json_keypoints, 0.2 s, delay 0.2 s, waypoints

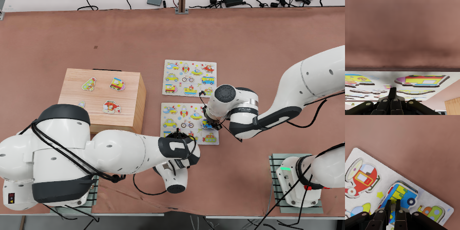R 239 -130 35, 0 0 -100, -86 -51 1, 12. L 202 32 20, 78 -2 -62, 2 100 -1, 0. Camera -52 39 1041, 31 2 -95, 0 -100 -2
{"right": {"points": [239.7, -129.2, 155.2, 253.0, -121.5, 35.1, 225.4, -137.9, 35.3]}, "left": {"points": [107.8, 35.1, 94.9, 201.9, 42.5, 20.1, 201.5, 22.1, 20.4]}}

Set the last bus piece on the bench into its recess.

{"right": {"points": [239.7, -129.5, 149.0, 246.5, -124.4, 28.9, 229.3, -134.5, 29.2]}, "left": {"points": [106.1, 33.6, 69.8, 197.8, 42.4, -7.8, 197.5, 22.4, -7.8]}}
